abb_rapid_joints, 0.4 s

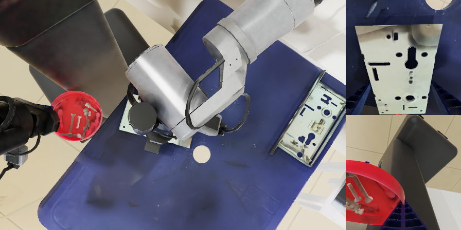R joints 16 -40 38 -121 -33 75 3, 23 -157 -23, -18 20 -96, -82 -57 4, 1. L joints -53 34 -77 -107 54 78 -34, 212 45 32, -5 -4 -100, 63 -78 0, 90. Camera 314 7 694, -14 10 -99, 58 81 0
T_ROB_R: MoveAbsJ [15.6,-40.4,37.8,-121.0,-33.0,75.2,3.2], vmax, fine, tool0;
T_ROB_R: g_MoveTo 1.4;
T_ROB_L: MoveAbsJ [-53.5,34.5,-76.9,-106.6,53.8,77.9,-34.4], vmax, fine, tool0;
T_ROB_L: g_MoveTo 89.9;

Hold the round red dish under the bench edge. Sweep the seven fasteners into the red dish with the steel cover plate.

T_ROB_R: MoveAbsJ [19.0,-44.8,33.2,-133.6,-35.6,81.1,5.8], vmax, fine, tool0;
T_ROB_R: g_MoveTo 0.0;
T_ROB_L: MoveAbsJ [-51.8,38.5,-75.5,-103.1,57.9,72.4,-26.5], vmax, fine, tool0;
T_ROB_L: g_MoveTo 48.8;
